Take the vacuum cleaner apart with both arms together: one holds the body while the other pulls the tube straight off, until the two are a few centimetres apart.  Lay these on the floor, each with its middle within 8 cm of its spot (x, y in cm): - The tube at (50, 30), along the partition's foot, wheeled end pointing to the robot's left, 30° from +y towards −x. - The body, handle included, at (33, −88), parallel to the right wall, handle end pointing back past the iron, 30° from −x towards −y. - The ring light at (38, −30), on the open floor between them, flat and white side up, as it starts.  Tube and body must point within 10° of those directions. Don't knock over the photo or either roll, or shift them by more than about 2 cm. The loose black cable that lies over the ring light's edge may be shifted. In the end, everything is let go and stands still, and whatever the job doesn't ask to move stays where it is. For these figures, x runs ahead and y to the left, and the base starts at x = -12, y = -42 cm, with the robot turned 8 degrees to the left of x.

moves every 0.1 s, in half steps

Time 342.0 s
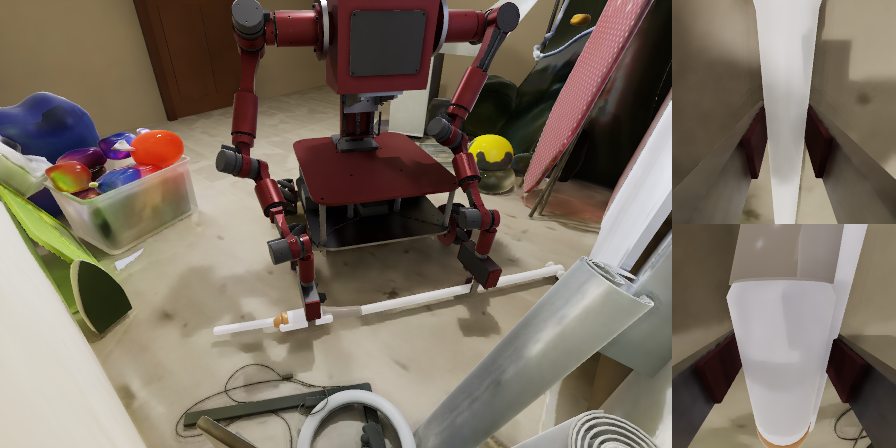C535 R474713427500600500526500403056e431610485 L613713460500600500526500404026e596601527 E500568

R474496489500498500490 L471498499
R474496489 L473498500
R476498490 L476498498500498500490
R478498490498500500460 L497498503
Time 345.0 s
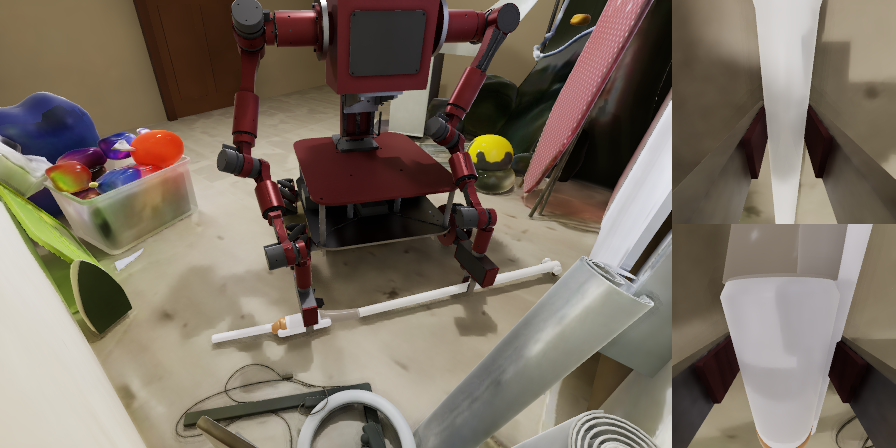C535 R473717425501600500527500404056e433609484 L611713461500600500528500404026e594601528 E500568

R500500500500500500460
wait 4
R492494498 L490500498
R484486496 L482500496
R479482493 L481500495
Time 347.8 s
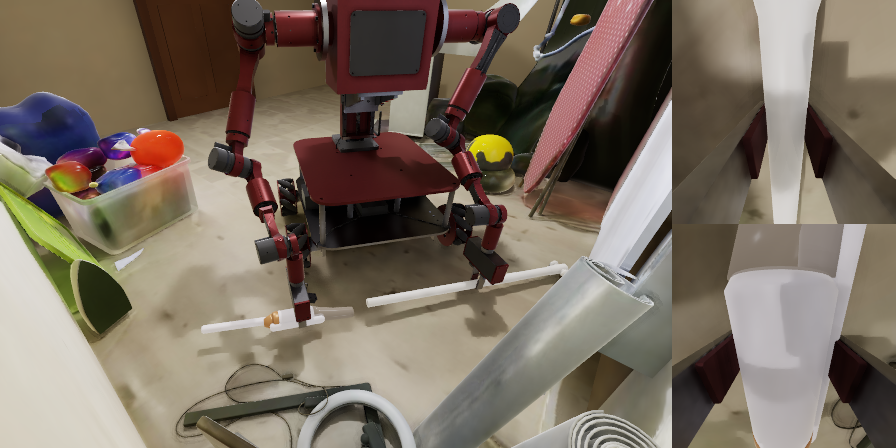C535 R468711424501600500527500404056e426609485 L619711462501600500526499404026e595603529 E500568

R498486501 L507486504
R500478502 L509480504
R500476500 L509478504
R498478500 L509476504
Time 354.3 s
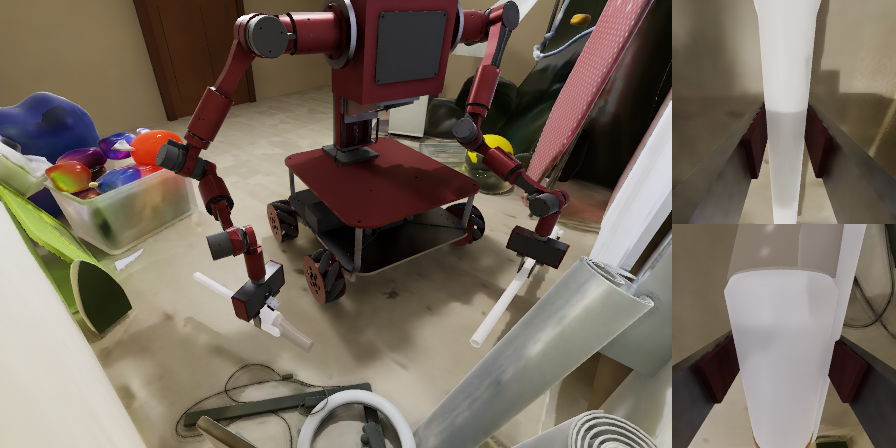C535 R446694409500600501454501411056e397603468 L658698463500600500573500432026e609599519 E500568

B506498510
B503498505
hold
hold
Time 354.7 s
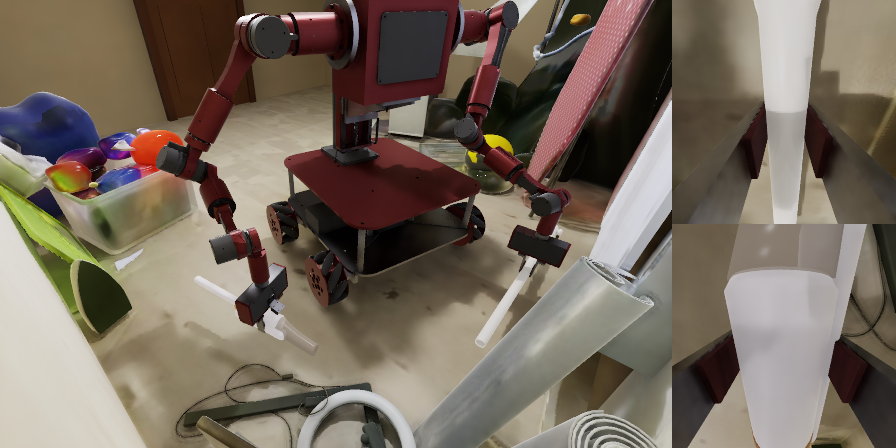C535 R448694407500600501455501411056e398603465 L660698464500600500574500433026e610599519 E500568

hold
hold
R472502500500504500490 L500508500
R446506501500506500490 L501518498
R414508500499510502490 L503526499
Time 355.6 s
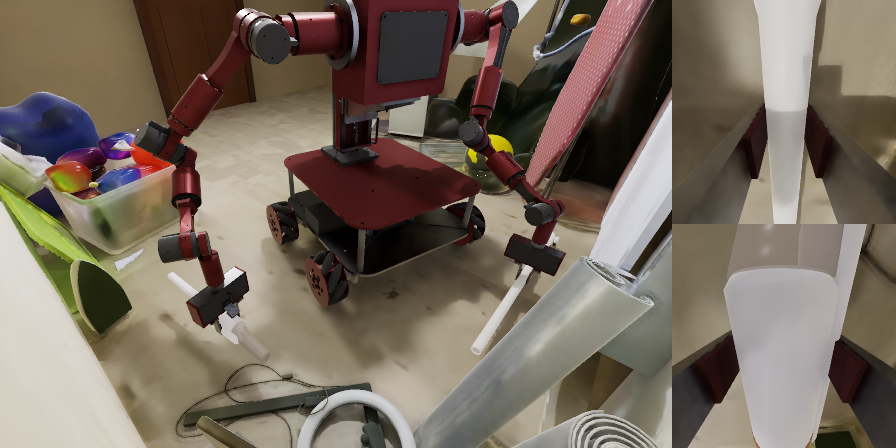C535 R416696406501600501444501417056e384591470 L660708465500600500574500433026e615600520 E500568

R378508502500514500490 L500528500
R378508502502514501490 L503522499
R380510503501512503490 L503516499
R388528501499514502490 L503514499
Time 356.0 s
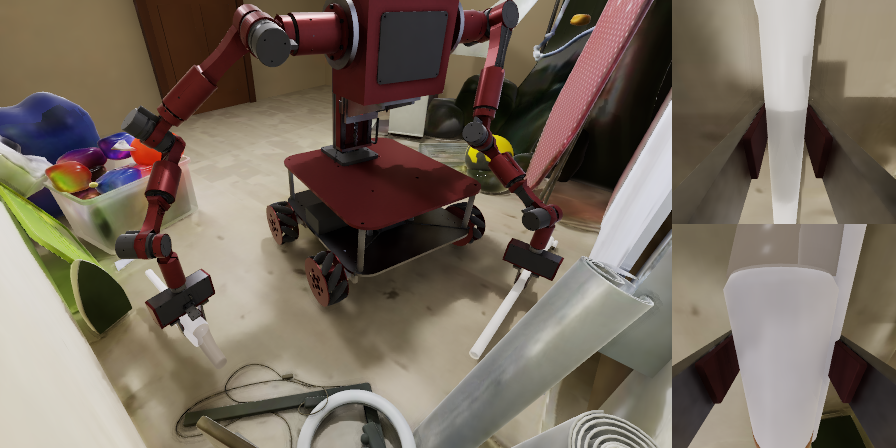C535 R390699406500600501436500423056e378585472 L660712464500600500574500433026e619600519 E500568

R401546500500514500490 L500512500
R444558500500508500490 L500510500
R487562499 L502512501
R504548498 L500512500
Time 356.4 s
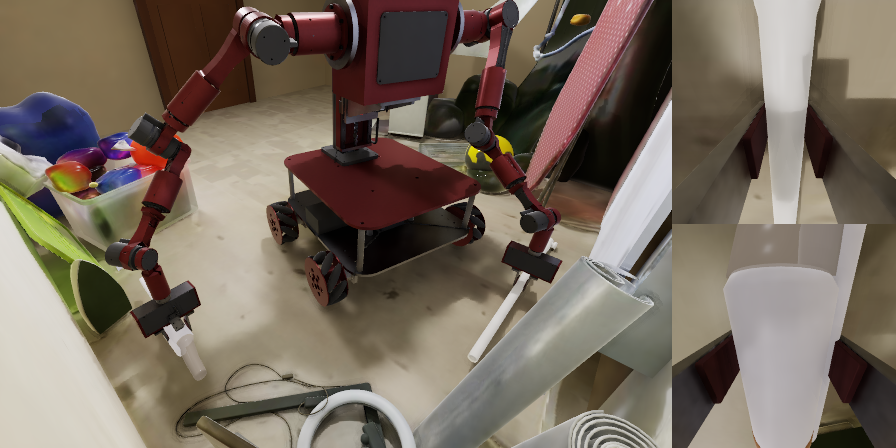C535 R379711407500600501432500426056e382590470 L660715464500600500574500432026e621600519 E500568

R503534499 L501512498
R499528497 L501512498
R500528500 L501512498
R500516500 L500506500
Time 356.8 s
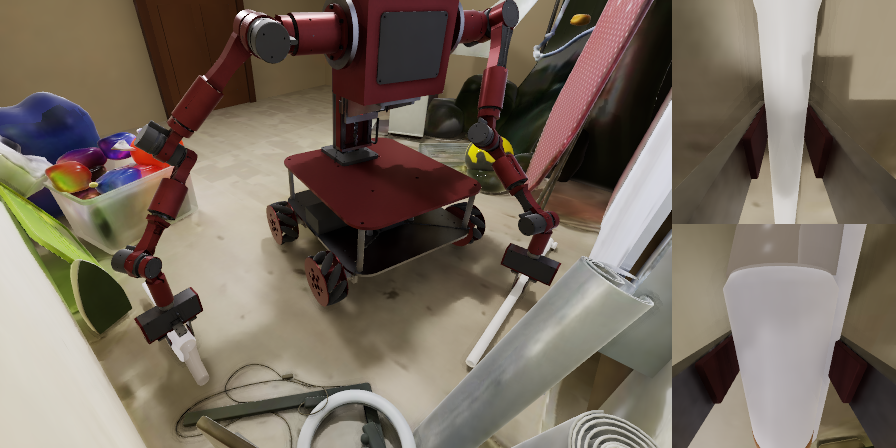C535 R379716407500600501432500426056e386593468 L660717464500600500574500432026e623600519 E500568

R500504500
hold
hold
hold
R500500500500500500533 L500500500500500500535
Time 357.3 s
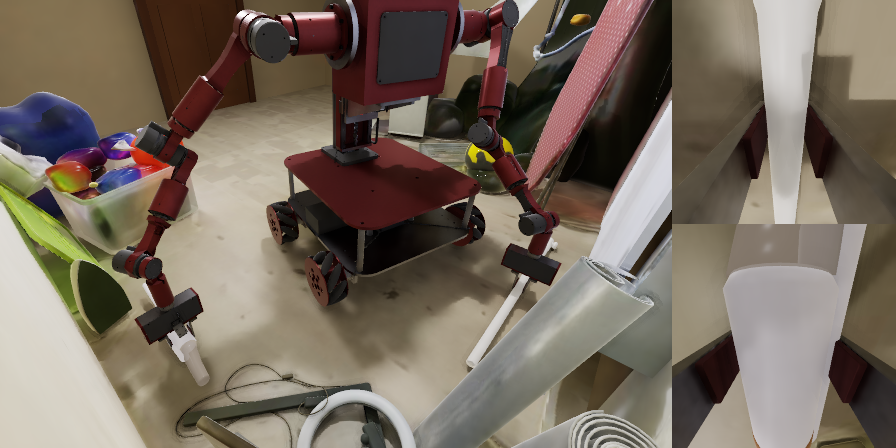C535 R379717407500600501432500426062e386593468 L660717464500600500574500433033e623600519 E500568

R500500500500500500533 L501500498500500500535
R500500500500500500520 L500500500500500500521
hold
hold
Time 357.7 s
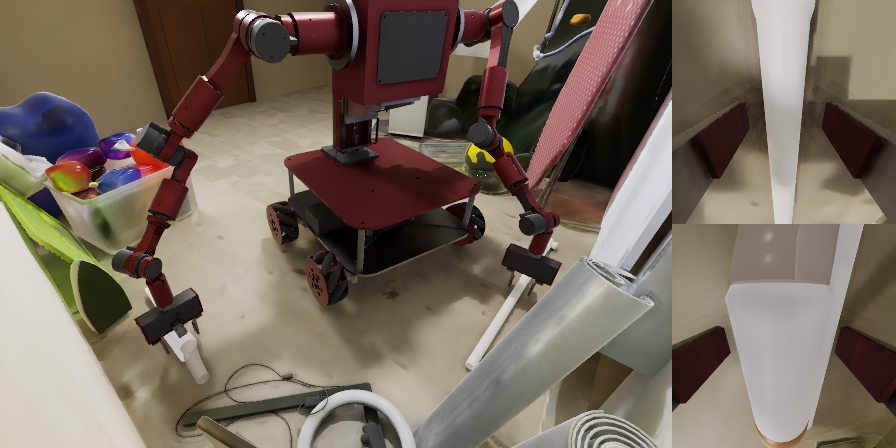C535 R379717407500600501432500426088e385593468 L660717464500600499574499433061e623600519 E500568

hold
R500474500 L500496500
R500448500 L500490500
R499418502500494500500 L500488500
R496396502500492500500 L500486500
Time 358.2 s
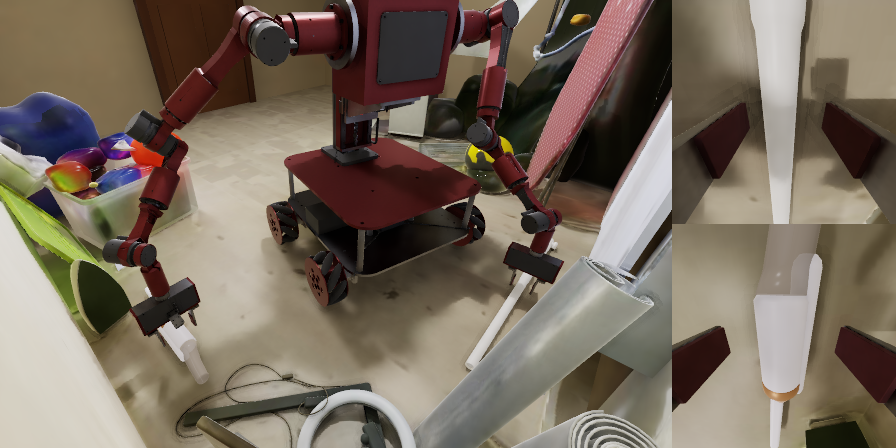C535 R380706406500600500434500425088e379587471 L661715463501600499574499433061e622600519 E500568

R517400494502484501495 L500482500
R544406484500474500500 L499482502
R573440473500478500500 L497480501
R601474466502482501500 L498476499
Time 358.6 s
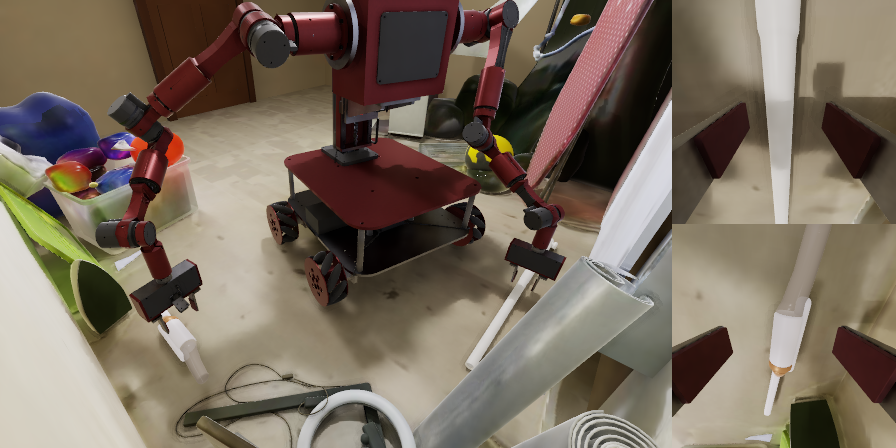C535 R391687402500600501446501416084e373579470 L661710463501600499574499433061e618600519 E500568

R613490461500482500500 L500474500
R612494459498482499500 L499472502
R612496459498482499494 L499470502
R614498460500482500494 L498470499
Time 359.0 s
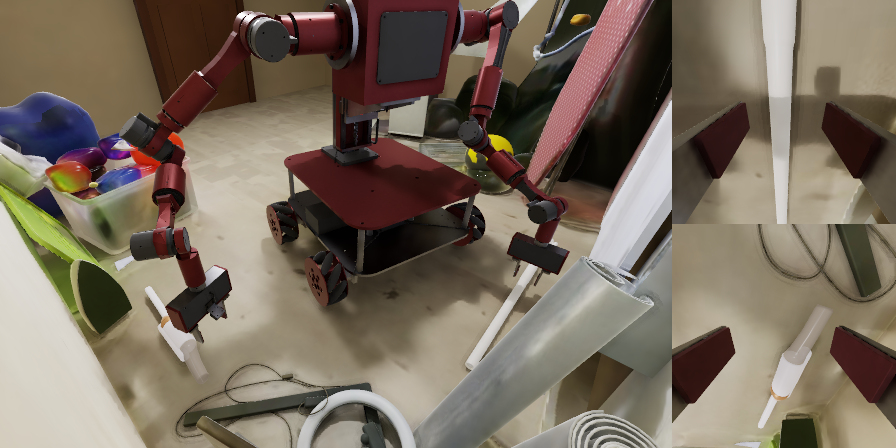C535 R415685394500600501458501409080e382589461 L661704463501600499574499433061e614600519 E500568

R616498459500480500495 L498470499
R616496459498480499500 L500468500
R616496459498482499500 L500468500
R614496460500482500500 L497470501
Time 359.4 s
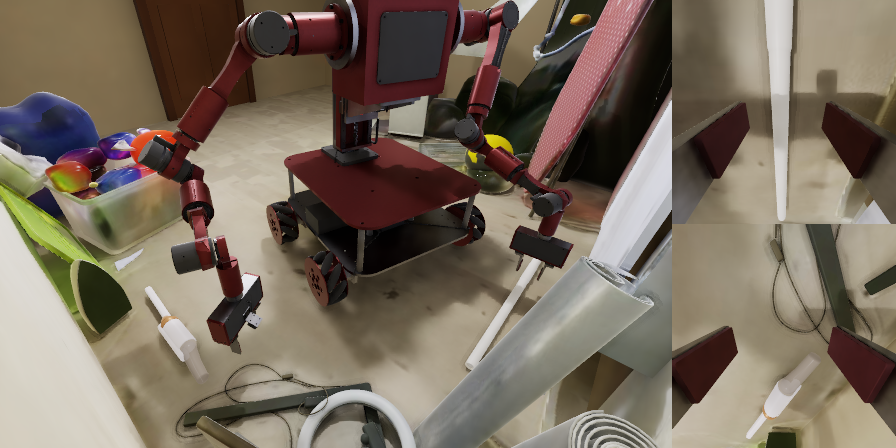C535 R440685386500600500471500404076e397598450 L661697463501600499574499433061e610599518 E500568

R617496457501482498495 L497470501
R616496459501482498495 L498470499
R619494458498482499500 L500474500
R615496461498482499500 L500476500
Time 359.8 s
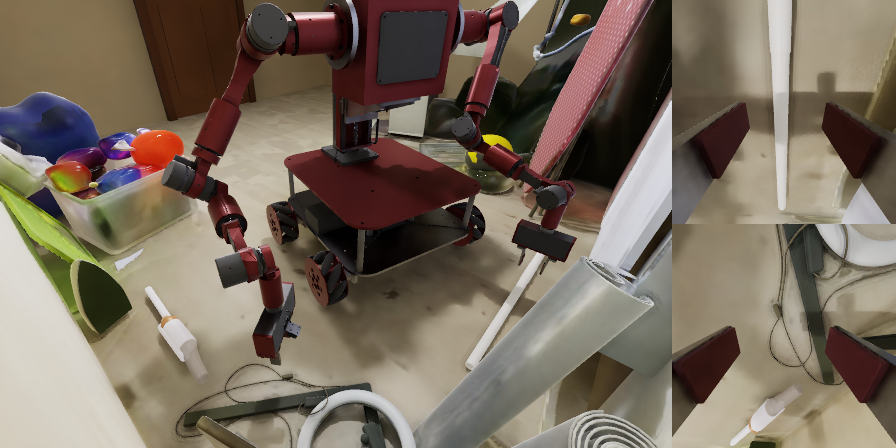C535 R462684378500600500483500401072e414604440 L661691463501600499574499433061e607598518 E500568

R618496460500480500495 L500476500
R616496459500482500495 L500480500
R614496463501482498500 L500484500
R610496462501482498500 L500484500
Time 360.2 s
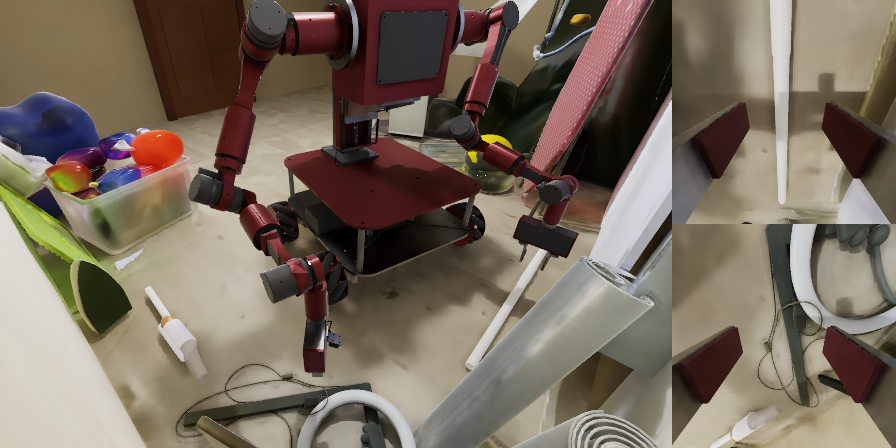C535 R489683369500600501499501400067e436605428 L661687463500600499574499433061e605597517 E500568

R590496469498488499500 L500486500
R567494477498490499500 L497488501
R537498489500494500500 L499494502
R510500499
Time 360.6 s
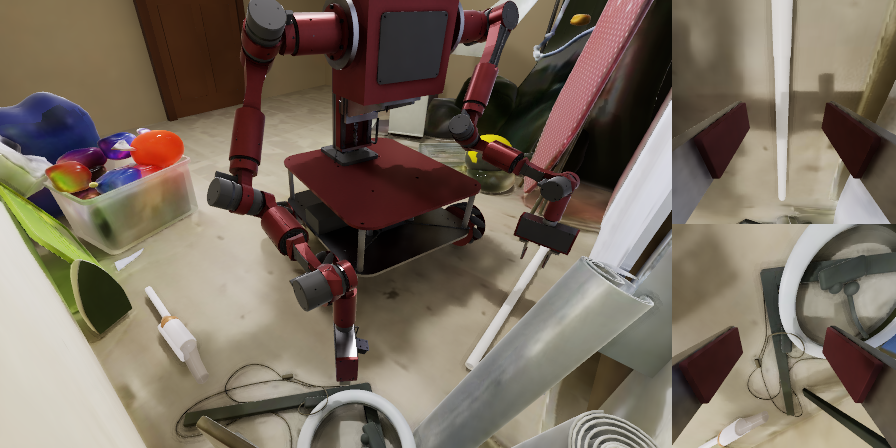C535 R501683365501600500506500400067e448603422 L661685464500600499574499433061e604596517 E500568

hold
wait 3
R504524498
R508548495
R514574496
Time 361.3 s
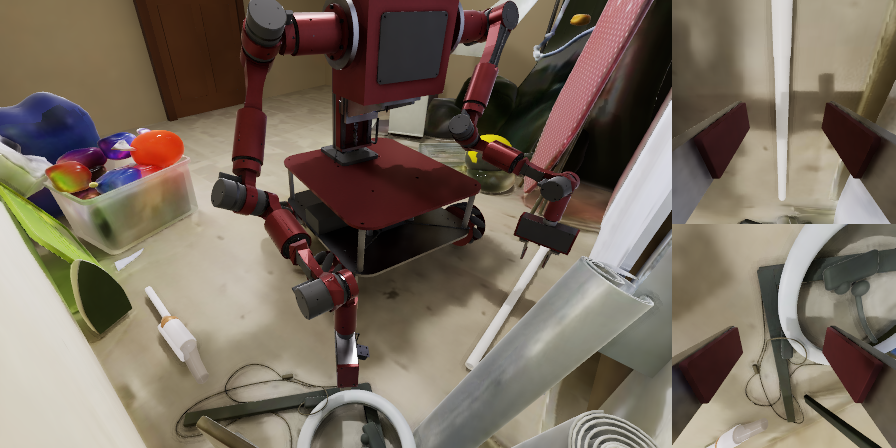C535 R502690364500600500505500400067e451604422 L661685464500600499574499433061e604596517 E500568

R516594496
R511586497
R508572498
R504552500
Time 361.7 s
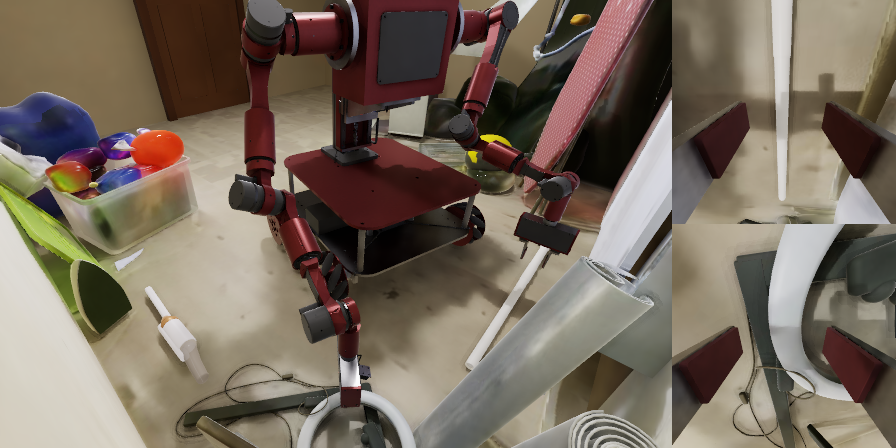C535 R503708364500600500505500400067e460603422 L661685464500600499574499433061e604596517 E500568

R502534501
R500530500
R503530499
R504516500501500498460
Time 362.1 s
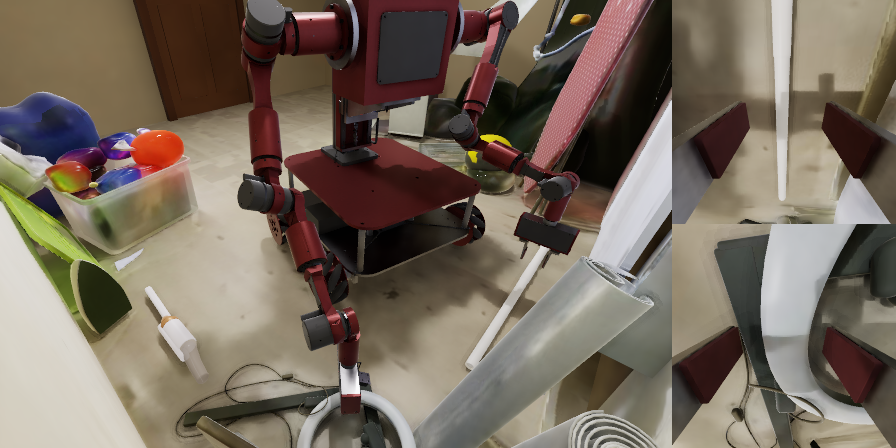C535 R503714364500600500505500400055e465601421 L661685464500600499574499433061e604596517 E500568

R502504501500500500460
R500500500500500500460
R500500500500500500469
R500500500500500500470
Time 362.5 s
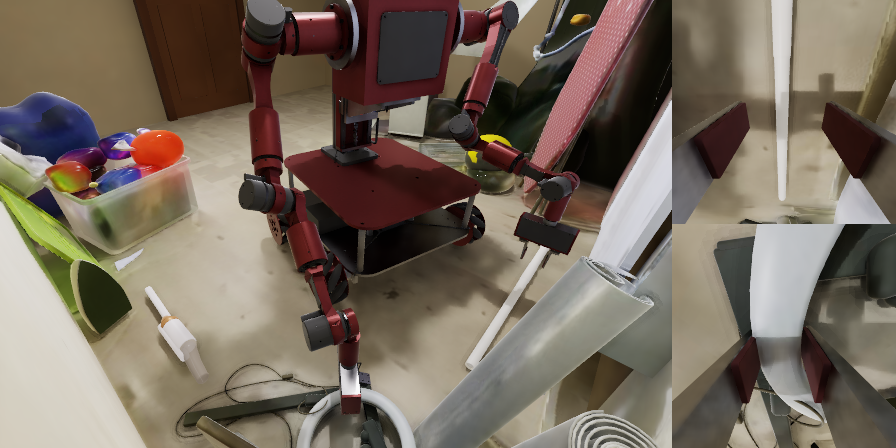C535 R503714364500600500506500400030e466601420 L661685464500600499574499433061e604596517 E500568

R500500500500500500470
R500500500500500500470
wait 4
R503496490
R507492481
R507482481
R505474484
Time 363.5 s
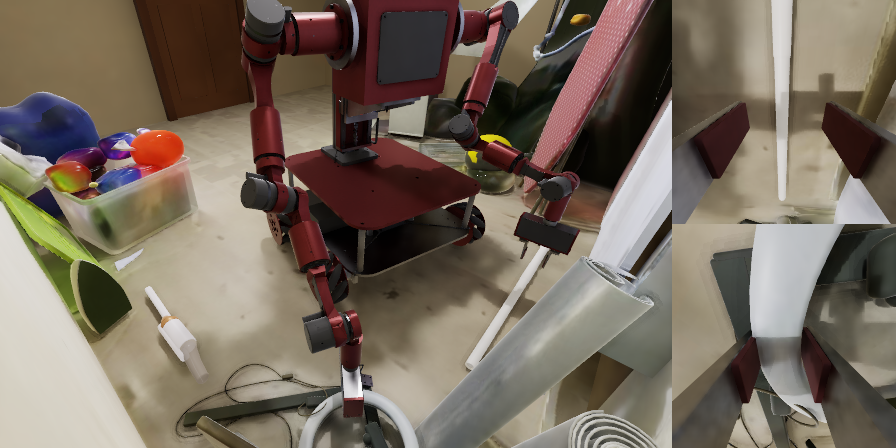C535 R505712361500600501506501400030e467599418 L661685464500600499574499433061e604596517 E500568

R502468489
R499460497
R498460503
R496460502
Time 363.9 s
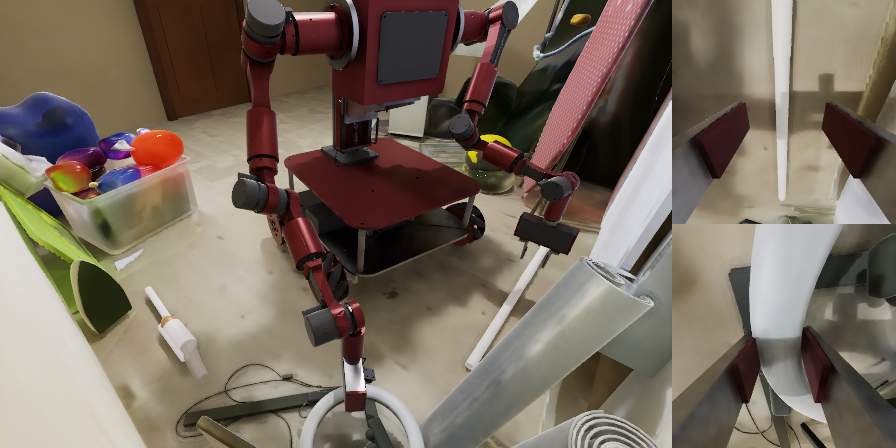C535 R505703361500600501506501400030e461601419 L661685464500600499574499433061e604596517 E500568

R494462515
R488464528
R486468531
R487472534
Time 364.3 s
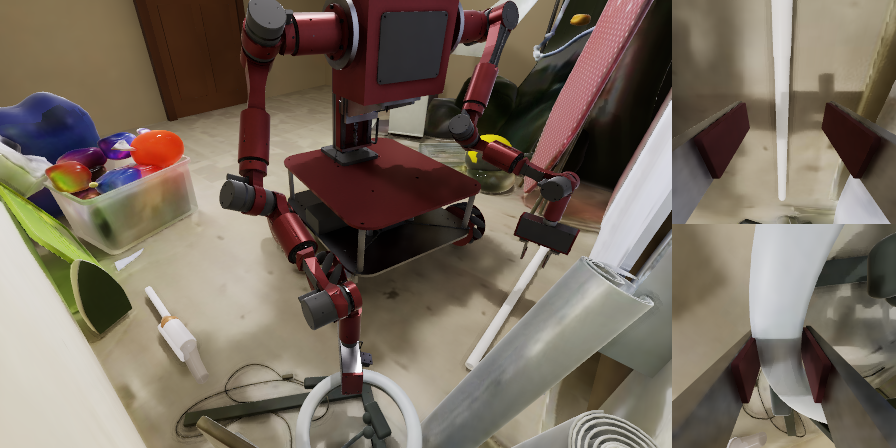C535 R503696367500600501506501400030e453604423 L661685464500600499574499433061e604596517 E500568

R492486521
R497498505
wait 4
B495500500
B490500500
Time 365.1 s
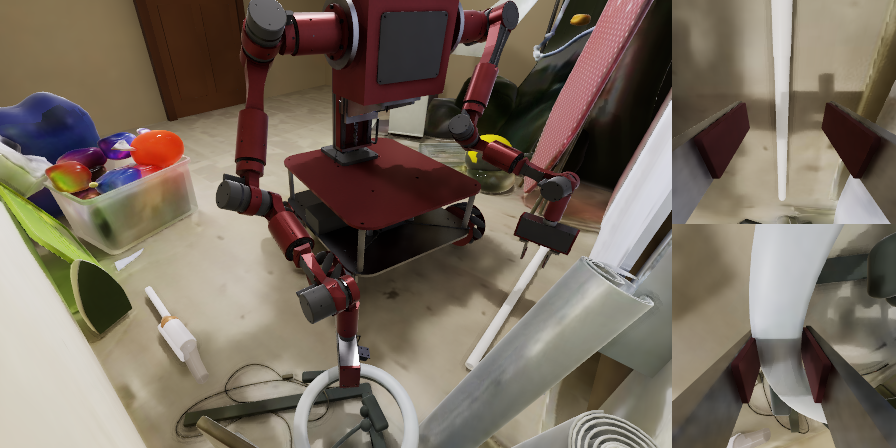C535 R502695369500600501506501400030e451605425 L661685464500600499574499433061e604596517 E500568

B486500500
B482500500
B481499500
B481499500
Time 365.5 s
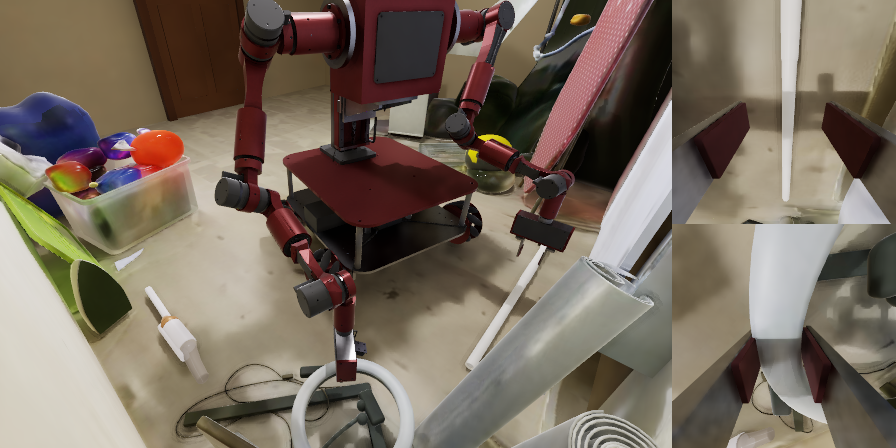C535 R500695372500600501506501400030e449605429 L659685468500600499574499433061e602596521 E500568

B481499500
B481499500
B481499500
B481499500
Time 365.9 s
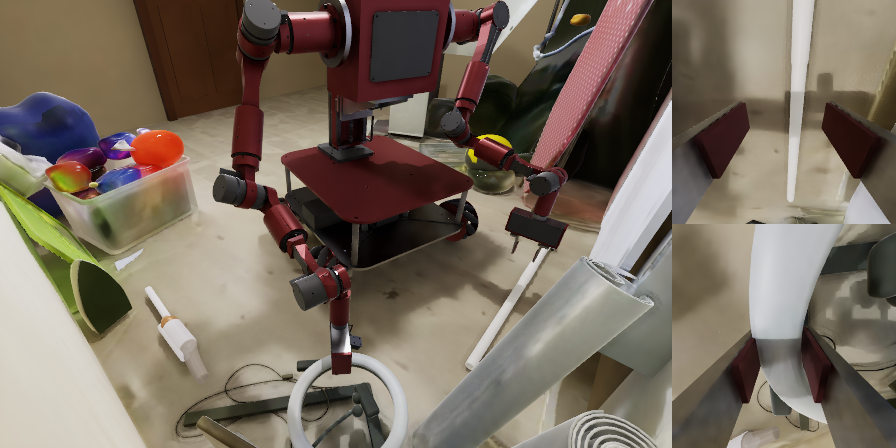C535 R498695376500600501506501400030e446605433 L657685472500600499574499433061e600596525 E500568

B481499500
B482499500
B482499500
B482499500
